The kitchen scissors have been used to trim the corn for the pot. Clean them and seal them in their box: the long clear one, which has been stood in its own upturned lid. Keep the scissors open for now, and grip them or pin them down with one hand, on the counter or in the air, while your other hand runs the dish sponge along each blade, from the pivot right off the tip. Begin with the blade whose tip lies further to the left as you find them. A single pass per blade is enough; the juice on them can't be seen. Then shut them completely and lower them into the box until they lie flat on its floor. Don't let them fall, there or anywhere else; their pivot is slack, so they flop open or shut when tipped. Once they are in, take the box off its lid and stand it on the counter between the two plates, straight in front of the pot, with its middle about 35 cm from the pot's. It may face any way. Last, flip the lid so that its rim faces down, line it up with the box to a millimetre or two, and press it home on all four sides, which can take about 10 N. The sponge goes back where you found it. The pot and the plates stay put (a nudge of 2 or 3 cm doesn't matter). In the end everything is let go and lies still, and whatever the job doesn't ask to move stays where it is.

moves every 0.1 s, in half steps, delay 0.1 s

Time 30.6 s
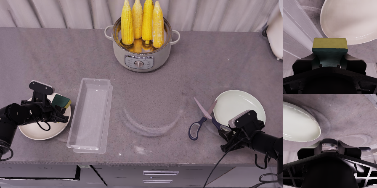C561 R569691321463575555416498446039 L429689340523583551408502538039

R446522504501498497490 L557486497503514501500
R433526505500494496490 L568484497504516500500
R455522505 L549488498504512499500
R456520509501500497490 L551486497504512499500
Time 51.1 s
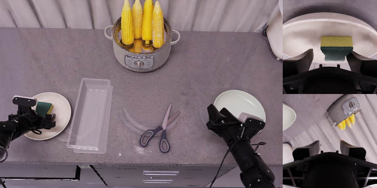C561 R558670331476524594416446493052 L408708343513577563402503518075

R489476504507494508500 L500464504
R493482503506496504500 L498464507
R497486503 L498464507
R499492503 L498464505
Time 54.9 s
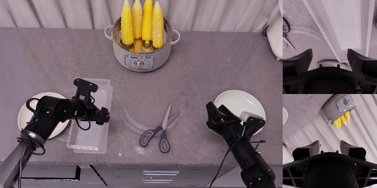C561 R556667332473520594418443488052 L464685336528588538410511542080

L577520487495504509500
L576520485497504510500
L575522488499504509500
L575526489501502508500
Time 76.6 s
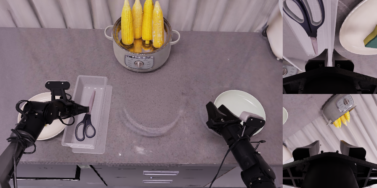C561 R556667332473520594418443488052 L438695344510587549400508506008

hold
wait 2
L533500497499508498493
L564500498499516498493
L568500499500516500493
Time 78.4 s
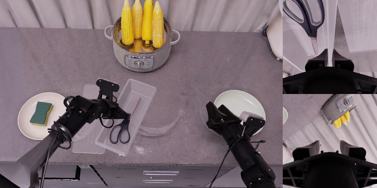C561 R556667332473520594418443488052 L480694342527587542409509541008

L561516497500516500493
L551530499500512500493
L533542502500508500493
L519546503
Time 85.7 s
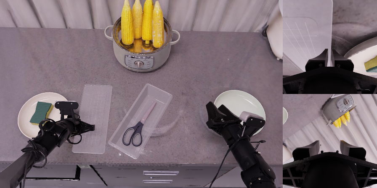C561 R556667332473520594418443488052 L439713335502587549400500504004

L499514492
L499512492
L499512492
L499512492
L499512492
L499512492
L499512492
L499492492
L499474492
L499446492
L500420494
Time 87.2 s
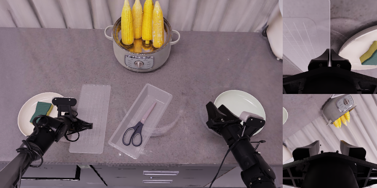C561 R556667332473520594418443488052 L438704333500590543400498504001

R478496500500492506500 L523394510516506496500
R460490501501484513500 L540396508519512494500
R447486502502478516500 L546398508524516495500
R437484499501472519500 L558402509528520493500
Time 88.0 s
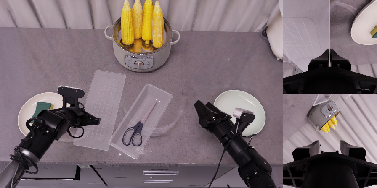C561 R544664332454515588430434474053 L451684334509584553402498519001

R442486489497474519500 L571408515535524486500
R440484485497472520500 L577408515536526483500
R434486481495470521500 L584406516539528480500
R446486483495474519500 L572414514536524482500
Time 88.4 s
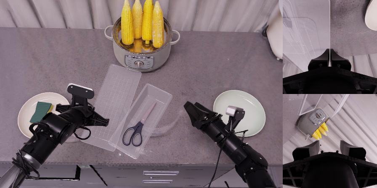C561 R535662330441511580440427466053 L461678335519577560405498533001

R450486481495474519500 L572414514537524479500
R451486479494474517500 L572418512537524479500
R453486480494476517500 L571420511536524477500
R466490485494484513500 L551432510529516482500
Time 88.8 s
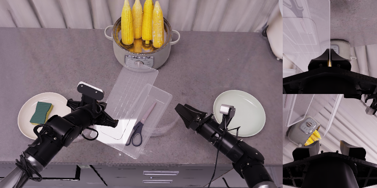C561 R527661328430508571451422461053 L471673336532569565411499545001

R473490487494486513500 L544438508526514483500
R476492488494488513500 L540438508523512482500
R478490487496488512500 L542440507523512482500
R480490488496490510500 L538442509521510483500
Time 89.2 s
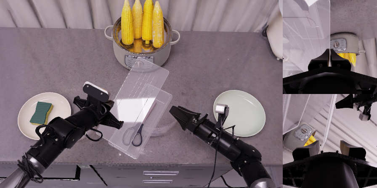C561 R522660325424507564459418460053 L478671336540562567415499553001

R481490490497490510500 L534444510519508484500
R484492491497492510500 L532444509519508484500
R484492491497492510500 L532442509521508483500
R486492491496492510500 L532440509521506483500
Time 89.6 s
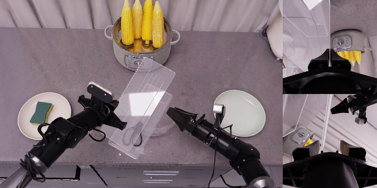C561 R520660324421506561462417459053 L481670336545560566418499557001

R488492492496494510500 L527442509519504484500
R491492495497496508500 L519444510518502484500
R495492498498498507500 L514446509516502485500
R496492500 L512446508516500485500
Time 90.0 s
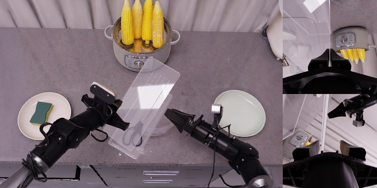C561 R518660323419505558465416459053 L483670336547558566419499559001

R496492500 L510446509514498486500
R497492499 L509446512513498484500
R498492501 L507452508512498487500
R500494500 L505458507512500491500
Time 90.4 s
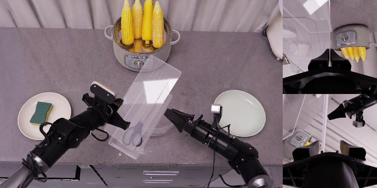C561 R518659323419504558466416459053 L484668337549556567419500559001

L501468504509500494500
L500478500505500496500
L500488500
hold
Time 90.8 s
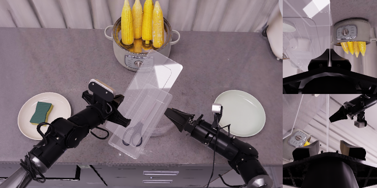C561 R518659323419503558467415459053 L485664338550551569419501558001

hold
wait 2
R485504510
R471506520499500498500
R471504524
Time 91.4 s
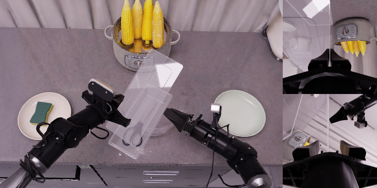C561 R516659323418503557468414459053 L485663338551551569419501558001

R479502528502504495495
R482500524502504495495
R485500521502504495500
R488498518502504495500
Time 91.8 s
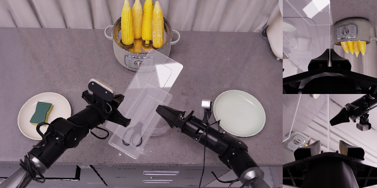C561 R511660326418504557468414460048 L485663338551551570419501558001

R489496515503502497495
R491496514505502496494
R491496514505502496500
R490494513505502496500
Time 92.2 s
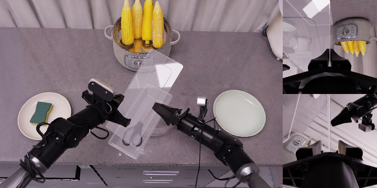C561 R509660328418505557468414461043 L485663338551551570419501558001

R493494509505502496500
R498492505505502496500
R501492502505502496460
R501492502505502496460
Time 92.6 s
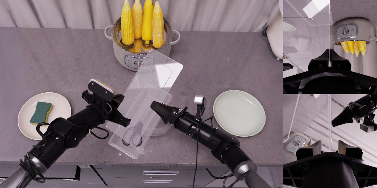C561 R508661329418505558467414461027 L485663338551551570419501558001

R501492502506500498473
R501492502506500498493
R503492501506500498500
R502494499
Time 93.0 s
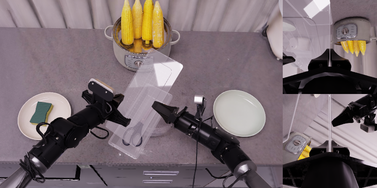C561 R508661329419505558467414461005 L485663338551551570419501559001

R502494499 L499504498
R502496499 L499504498
R502496499 L499504498
R502496499 L499504498
L499504498
L499504498
L499504498
L499504498
L499504498
L499504498
L499504498
hold
L499504498
L499504498
hold
L499504498
L500504500
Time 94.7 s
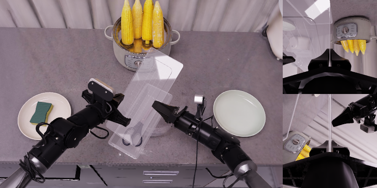C561 R508660330419505558466415459005 L485662338551550570419501559001

L500504500
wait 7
L500502500501500502518
L500502500501500502518
L500502500501500502511
R495500498 L501496502
R495500498 L501494502
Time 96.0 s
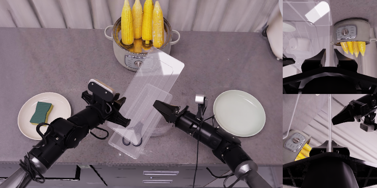C561 R509660330419505559465416459005 L485664338550551569419501558017

R495500498 L503494501
R495500498 L503494501
R495500498 L503494501
R495500498 L493474492
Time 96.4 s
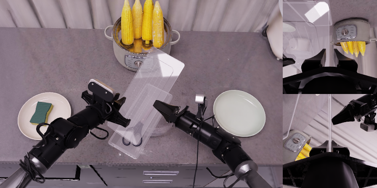C561 R509660330419505559465415459005 L485664338550551570419500558017

L482452481
L460456501
L439464526
L428476546
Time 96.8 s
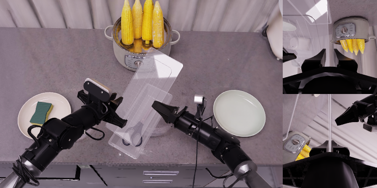C561 R508660329419505558466415460005 L479659338550551570419500558017

L454484531
R503502501523500482496 L463498536495504498500
R503502501547500466496 L460514546487504501500
R503502501560500457496 L453522551484504502500
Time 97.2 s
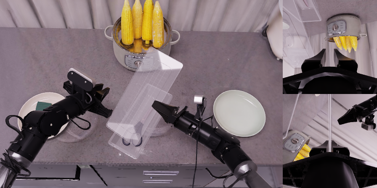C561 R508660330419505558463419455005 L471657343550551570419499558017

R501502502574500447496 L472544543474504506494
R501502502582500440496 L496564534466506511495
R502502499565500453496 L509556518469506508500
R502502499566498450496 L506564515466500511500
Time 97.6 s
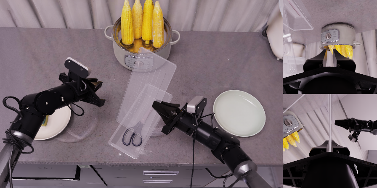C561 R508660330419504559446456428005 L466665352547562563419501559013

R500504500575498445496 L503568514465498514500
R500504500561500454496 L505552507471498509500
R503504501568500449496 L501558504468494513494
R503504501575500445496 L498564505465492516494
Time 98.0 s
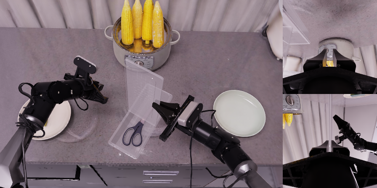C561 R508659331419504559441501419005 L465676355539575553418503557011

R503504501560500455496 L498548501473494513500
R503504501564500451496 L489554500472490517496
R503504501575500445496 L484560502469486521500
R503504501591500432496 L488540498476490516500
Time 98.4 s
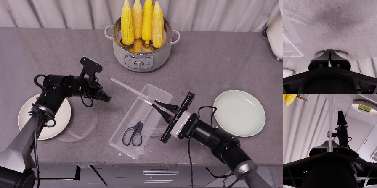C561 R509659331419504558452552430005 L463687359526586543414501551000

R503504503597500429496 L491520488484494508500
R500526506575496440496 L498500484490498502500
R499548509550494452496 L502490484493500498500
R496564510531492460496 L502490484
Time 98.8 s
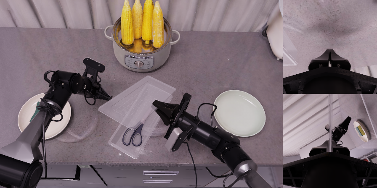C561 R508659331418504557476589460005 L461691359522589540413500549000

R496574510526492464496 L502494482494500500500
R496576506525490464496 L500494485
R497576503525488466496 L503494490
R497576499522486468496 L500494494
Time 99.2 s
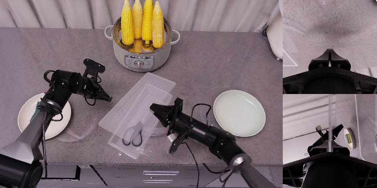C561 R507668333416511554498597477005 L461691358521590537413501548000

R500572496518486474496 L501492497
R502564493513488478496 L499492498
R502554493507494486496 L500496500
R503546492502496493496
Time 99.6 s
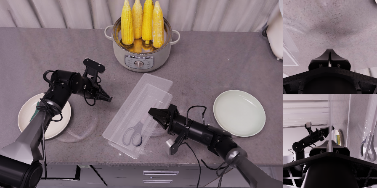C561 R506676333414516549513599490005 L461691357521590537413501548000

R504540494
R504536494
R505532496
R504532494496500500496
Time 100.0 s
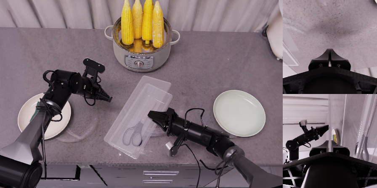C561 R506681332414518548516598493005 L461690357521590537413501548000

R504532494
R506526493
R505520491494500500496
R505514491494500500496
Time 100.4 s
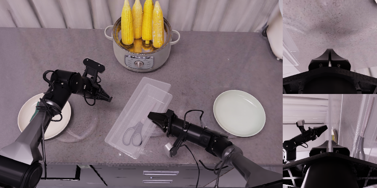C561 R506683333414518548517598493005 L461690357521590537413501548000

R503514492494500500496
R503514492494500500496
R503514492494500500496
R504512494
R503506497
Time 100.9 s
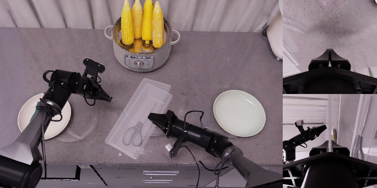C561 R506685332414519548517598492005 L461690357521590537413501548000

R501504497
hold
hold
hold
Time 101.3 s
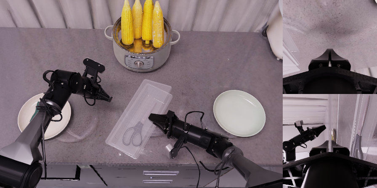C561 R506685332414519548517598491005 L461690357521590537413501548000

hold
R501516497501504502496 L514506492
R501532497501506504496 L526510485498500501500
R501536497503506501496 L540518476
R497530499 L545526473497500503500
R497520499 L545534473495500504500
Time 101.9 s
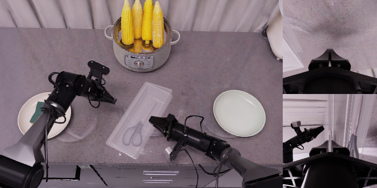C561 R507689331415517550515598492005 L467692354522591536413502549000

R497514499 L545536473
R499512498496500500514 L544542474495500504500
R499512498496500500508 L544546474496500506500
R499510498 L540546476496500506500
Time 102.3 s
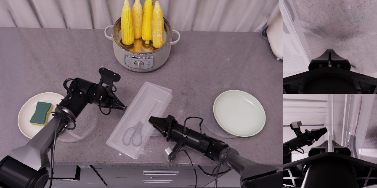C561 R507691331415517550515599492011 L475695350521592534413502549000

R497504499 L536548477496498506500
R513500490 L528544483496498506500
R528500483 L521536487498500505500
R540498476 L508528493
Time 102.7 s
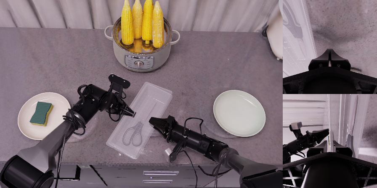C561 R509693331416519551516598489013 L482700346520592533412502548000

R541490473 L499522498
R549486478505504496500 L504520494
R555482487508508493500 L512518491
R553484515509520484500 L518520486
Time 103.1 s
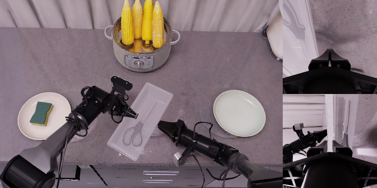C561 R517691328417519553516598490013 L483700345520592533413502548000

R548494539508528477500 L520518486
R549498554504536473500 L521518487
R554496560504540473500 L521518487
R557488557502542473500 L514518492
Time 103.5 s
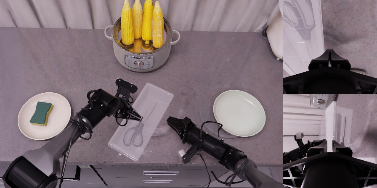C561 R526691334431527567527596488013 L487701342520592533412501548000

R560482554500544474500 L507516495
R559480541495542476500 L472514507
R558480533490542476500 L440514517
R539484521493528483500 L444514516
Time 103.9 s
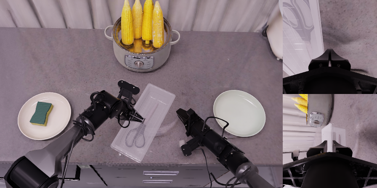C561 R535689340452537579535591478013 L486702342519593532413501549000

R531488518490524487495 L447510485500506504500
R523486515489522487495 L453508452499508503500
R524484516487524488500 L457508431499512503500
R518486512483522490500 L454510428499512503500
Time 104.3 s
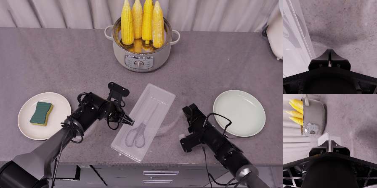C561 R539689342466546582536587466006 L478701337519593531414501551000

R511488506479520491500 L452512429499512503500
R507490502483522490500 L454514428497510503500
R510488503485512489500 L469516454497508503500
R507488497486508491500 L468518452497508503500
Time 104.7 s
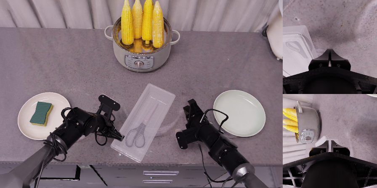C561 R539689342474554580532583455006 L472700326521593530417501556000

R499490492486498493500 L477520468497504503500
R483494479479494495500 L469522454495506504500
R469494471475492497500 L465524443495508504500
R459490461471488498495 L473524427495510504500
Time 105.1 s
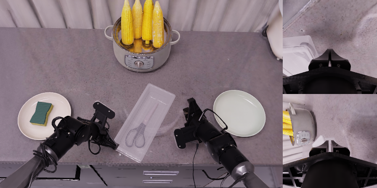C561 R539690340477563574529577444006 L468700319522593530419501558000

R451488453472484500495 L489526418495510504500
R454490454475484501500 L501526426495508504500
R470490469484488498500 L526526436493504505500
R488490485493492494500 L546526447494502507500
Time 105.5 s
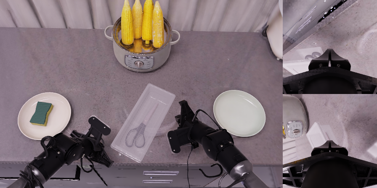C561 R530690332470573561530568434000 L468699305525593528422502563000

R498490494500494494500 L547526460494500507500
R501492497500494494500 L551526465497500508500
R501492497500494494500 L560526466497500508500
R504492499502494493500 L554526474497500508500
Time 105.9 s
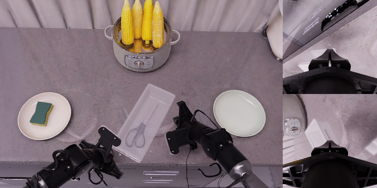C561 R529689332469574560531568433000 L476699299525593528422502563000

R504494499502496495500 L538528498497500508500
R504496499 L520528518497500510500
L514528529497500510500
L513526532499500509500
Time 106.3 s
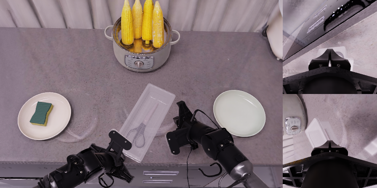C561 R530688331470574560533568434000 L483699297525593527422503562000

L509526533499502509500
L507526534499502509500
L504526526499502509500
L500524517499502509500
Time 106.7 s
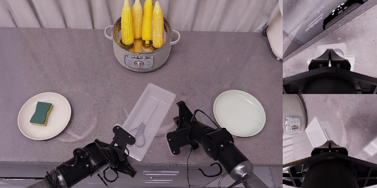C561 R530688331470574560534567434000 L485700301524593528422502562000

L485524489499502509500
L473524470498502507500
L472524468498502507500
L479508480502502506500
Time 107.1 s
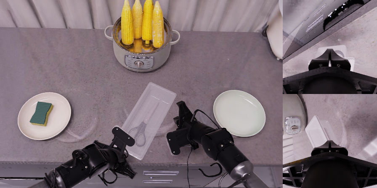C561 R530688331470574560534567434000 L483700298525593527422503562000

L488496492504502505500
L490492497506502504500
L489496500505500507500
L489498500503500507500
